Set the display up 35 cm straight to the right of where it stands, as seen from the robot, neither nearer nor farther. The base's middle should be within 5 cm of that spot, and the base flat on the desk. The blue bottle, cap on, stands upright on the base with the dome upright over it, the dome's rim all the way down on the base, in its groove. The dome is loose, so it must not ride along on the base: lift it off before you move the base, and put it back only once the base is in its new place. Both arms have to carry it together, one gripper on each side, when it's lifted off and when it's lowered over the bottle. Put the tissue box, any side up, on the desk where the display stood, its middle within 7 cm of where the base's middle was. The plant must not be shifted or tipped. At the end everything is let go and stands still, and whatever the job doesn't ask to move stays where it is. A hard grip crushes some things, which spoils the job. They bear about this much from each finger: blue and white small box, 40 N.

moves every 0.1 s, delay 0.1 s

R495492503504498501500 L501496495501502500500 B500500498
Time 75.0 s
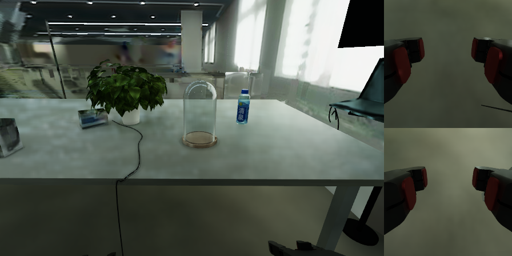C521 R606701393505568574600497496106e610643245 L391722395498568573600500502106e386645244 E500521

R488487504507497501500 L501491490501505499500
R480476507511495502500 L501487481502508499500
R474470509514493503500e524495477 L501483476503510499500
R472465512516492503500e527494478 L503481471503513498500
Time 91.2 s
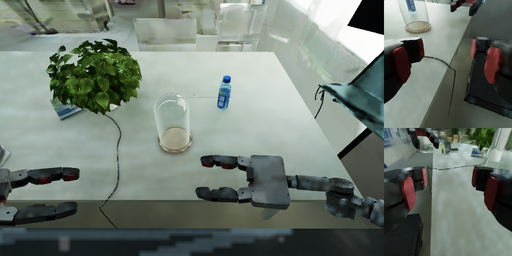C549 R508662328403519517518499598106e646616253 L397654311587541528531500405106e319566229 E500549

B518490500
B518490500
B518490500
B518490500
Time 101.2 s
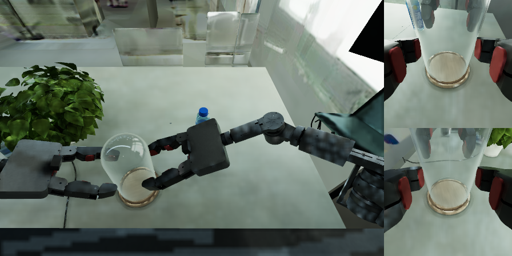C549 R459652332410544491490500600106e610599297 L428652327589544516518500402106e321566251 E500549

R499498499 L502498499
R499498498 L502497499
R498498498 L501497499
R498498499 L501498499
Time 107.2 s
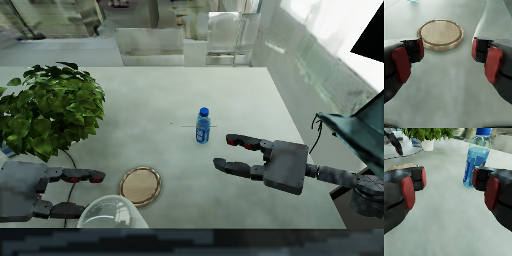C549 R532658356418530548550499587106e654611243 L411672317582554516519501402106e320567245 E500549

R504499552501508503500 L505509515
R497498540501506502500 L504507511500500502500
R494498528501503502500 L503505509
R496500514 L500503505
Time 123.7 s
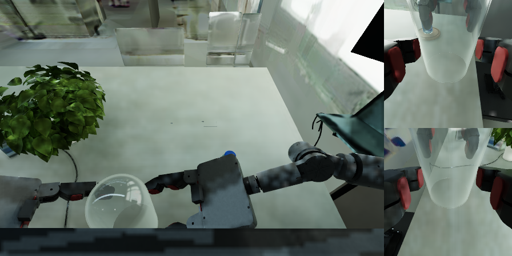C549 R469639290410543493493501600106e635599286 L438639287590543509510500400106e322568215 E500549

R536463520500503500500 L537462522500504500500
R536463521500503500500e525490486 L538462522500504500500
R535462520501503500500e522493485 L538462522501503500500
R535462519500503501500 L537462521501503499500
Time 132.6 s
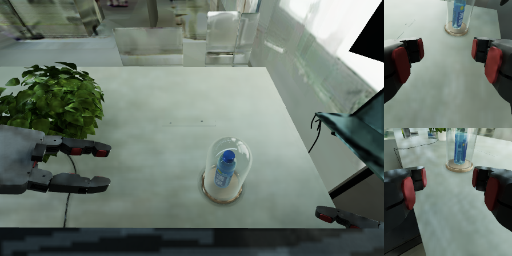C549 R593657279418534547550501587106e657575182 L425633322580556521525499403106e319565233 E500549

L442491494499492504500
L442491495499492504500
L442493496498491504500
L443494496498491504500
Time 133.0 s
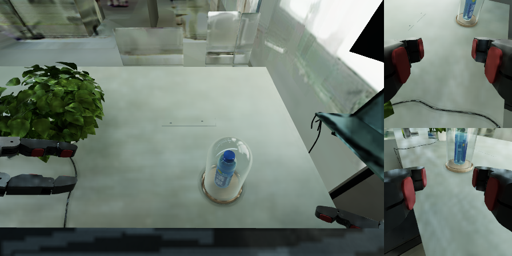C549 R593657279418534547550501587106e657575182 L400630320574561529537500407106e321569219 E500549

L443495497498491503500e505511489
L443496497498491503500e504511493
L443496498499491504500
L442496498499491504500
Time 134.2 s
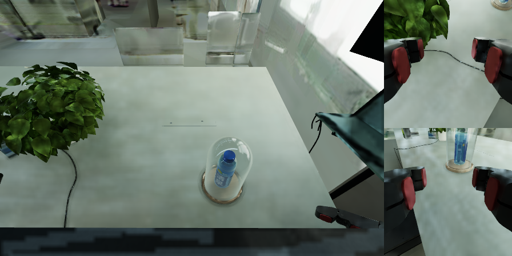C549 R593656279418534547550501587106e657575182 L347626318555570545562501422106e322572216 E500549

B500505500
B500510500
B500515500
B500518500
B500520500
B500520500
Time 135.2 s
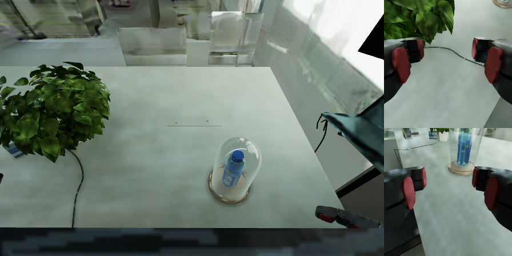C549 R593656279418534547550501587106e657575182 L347626318555570545562501422106e323572216 E500549

B500521500
B500521500
B500521500
B500521500
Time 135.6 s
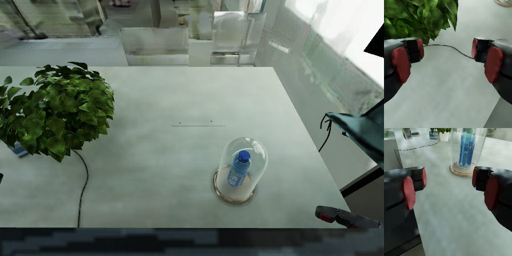C549 R593656279418534547550501587106e657575182 L347626318555570545562501422106e323572216 E500549

B500520500
B500520500
B500520500
B500521500
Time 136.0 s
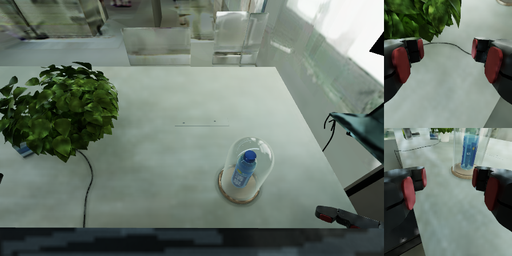C549 R593656279418534547550501587106e657575182 L347626318555570545562501422106e322572216 E500549

B500521500
B500521500
B500521500
B500521500
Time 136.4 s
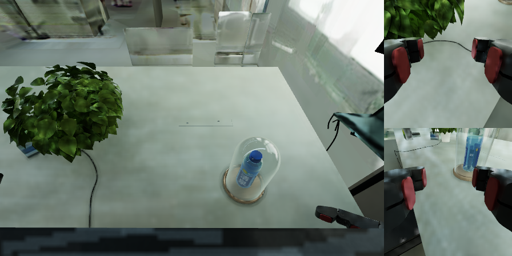C549 R593656279418534547550501587106e657575182 L347626318555570545562501422106e323572216 E500549

B500521500
B500521500
B500521500
B500521500
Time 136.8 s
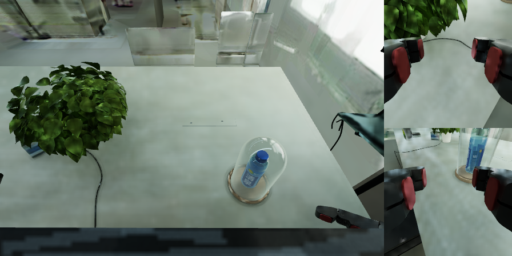C549 R593656279418534547550501587106e657575182 L347626318555570545562501422106e323572216 E500549

B500520500
B500520500
B500520500
B500521500
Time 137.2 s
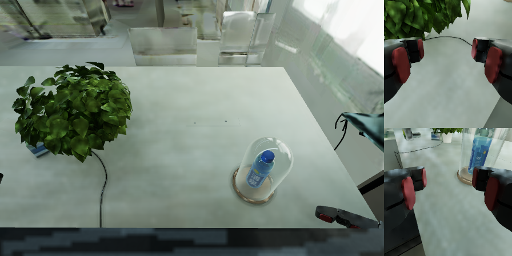C549 R593656279418534547550501587106e657575182 L347626318555570545562501422106e322572216 E500549

B500521500
B500521500
B500521500
B500521500
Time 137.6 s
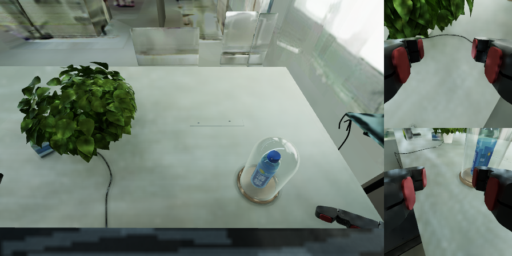C549 R593656279418534547550501587106e657575182 L347626318555570545562501422106e323572216 E500549

B500521500
B500521500
B500520500
B500520500
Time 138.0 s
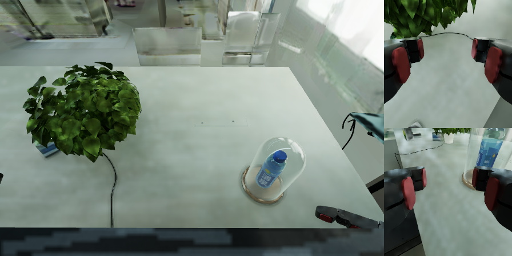C549 R593656279418534547550501587106e657575182 L347626318555570545562501422106e323572216 E500549

B500520500
B500521500
B500521500
B500521500
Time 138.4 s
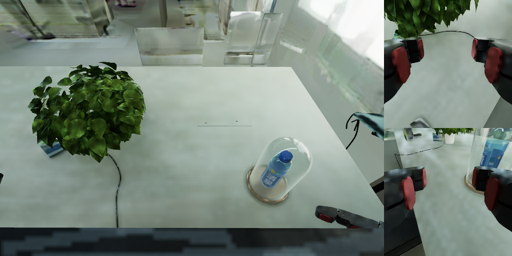C549 R593656279418534547550501587106e657575182 L347626318555570545562501422106e323572216 E500549

B500521500
B500521500
B500521500
B500521500
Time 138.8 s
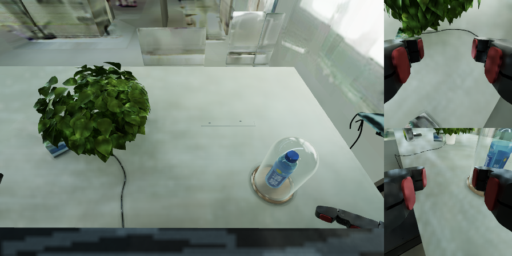C549 R593656279418534547550501587106e657575182 L347626318555570545562501422106e323572216 E500549

B500521500
B500520500
B500520500
B500520500
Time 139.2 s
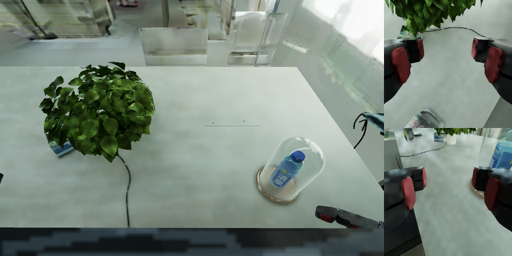C549 R593656279418534547550501587106e657575182 L347626318555570545562501422106e323572216 E500549

B500521500
B500521500
B500521500
B500521500
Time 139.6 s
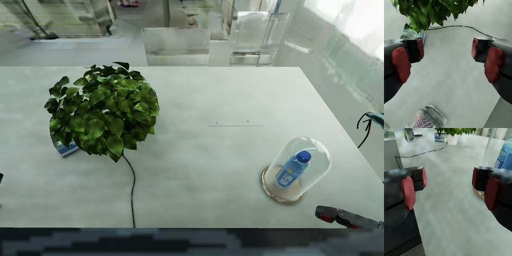C549 R593656279418534547550501587106e657575182 L347626318555570545562501422106e323572216 E500549

B500521500
B500521500
B500521500
B500521500
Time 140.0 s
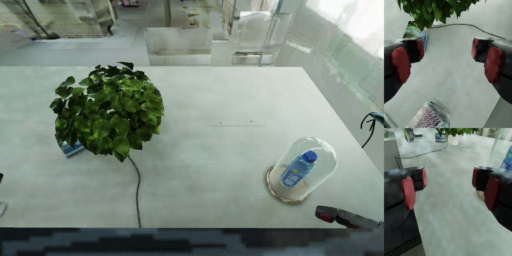C549 R593656279418534547550501587106e657575182 L347626318555570545562501422106e323572216 E500549

B500520500
B500520500
B500520500
B500521500
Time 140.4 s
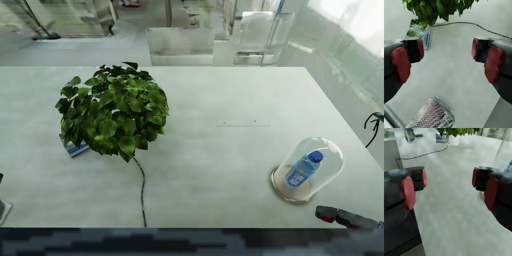C549 R593656279418534547550501587106e657575182 L347626318555570545562501422106e322572216 E500549

B500521500
B500521500
B500521500
B500521500
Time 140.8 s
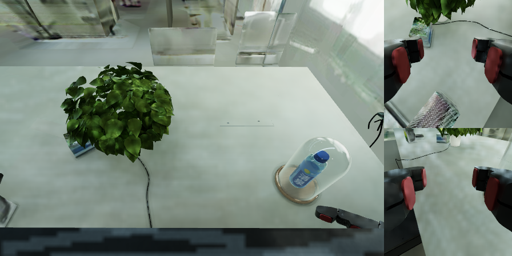C549 R593656279418534547550501587106e657575182 L347626318555570545562501422106e323572216 E500549

B500521500
B500521500
B500516500
B500510500
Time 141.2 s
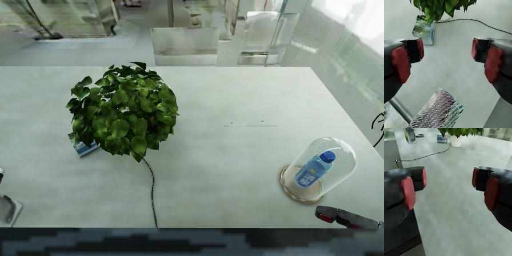C549 R593656279418534547550501587106e657575182 L347626318555570545562501422106e323572216 E500549

B500506500
hold
hold
hold
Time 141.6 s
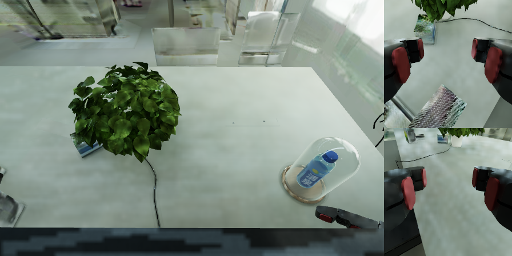C549 R593656279418534547550501587106e657575182 L347626318555570545562501422106e322571216 E500549

L500505510
L500509519
L499516534
L500521544
L500523549
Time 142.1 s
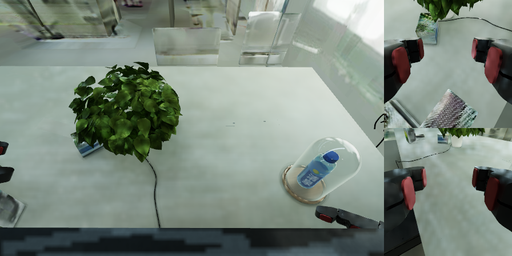C549 R593656279418534547550501587106e657575182 L347631328556571544562500421106e321569223 E500549

L499524551
L499524552
L500524551
L500523549
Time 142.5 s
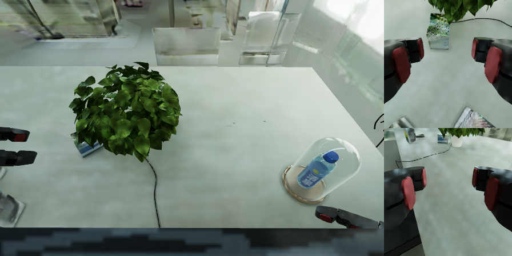C549 R593656279418534547550501587106e657575182 L347641349555570544562501421106e320563240 E500549

L500523547
L501518536
L501512526
L501506513
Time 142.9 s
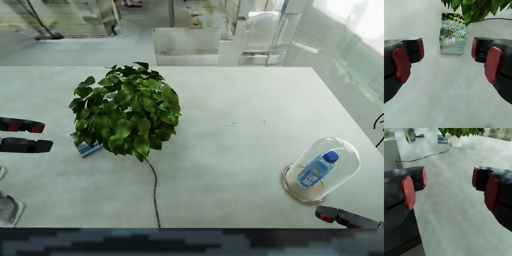C549 R593656279418534547550501587106e657575182 L347649366555571545562501422106e323560258 E500549

L502503503
hold
hold
hold
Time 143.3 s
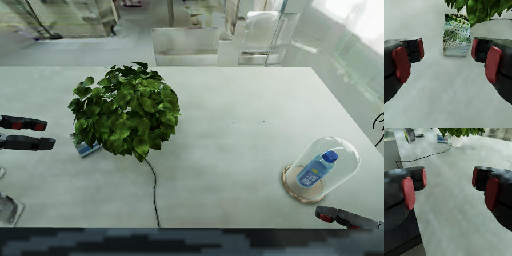C549 R593656279418534547550501587106e657575182 L347650369555571545562501422106e324561262 E500549

hold
L507508499
L514516498
L521526499
L526533500
L523529504
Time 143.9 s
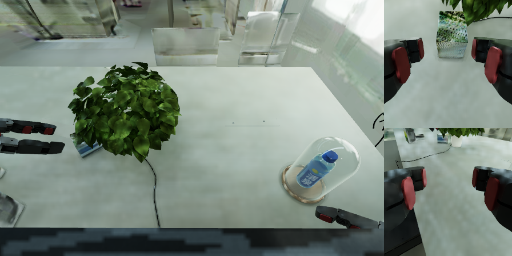C549 R593656279418534547550501587106e657575182 L355658368555571544562501421106e323562260 E500549

L517524507
L513518509
L511515509
L510514509
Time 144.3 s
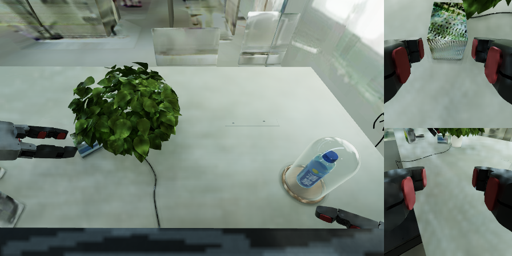C549 R593656279418534547550501587106e657575182 L361667371555571545562501422106e324564261 E500549

L510513508
L506508505500499499460
L501502502500499499460
L500500500500500500460
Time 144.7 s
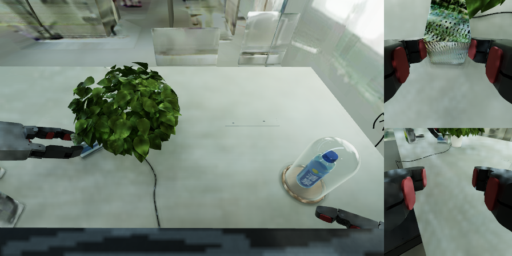C549 R593656279418534547550501587106e657575182 L365672373555570545562500422075e325565264 E500549

L500500500500500500460
L500500500500500500460
L500500500500500500460
L500500500500500500460
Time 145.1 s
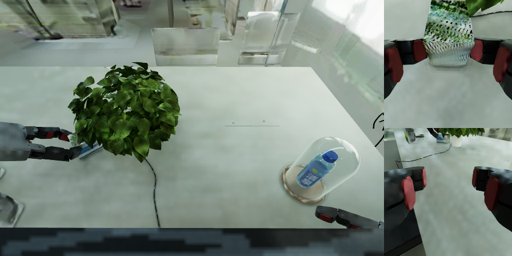C549 R593656279418534547550501587106e657575182 L365672373555570545562500422062e325565263 E500549

L497492498
L494484495
L493481494
L493482495
L496490497
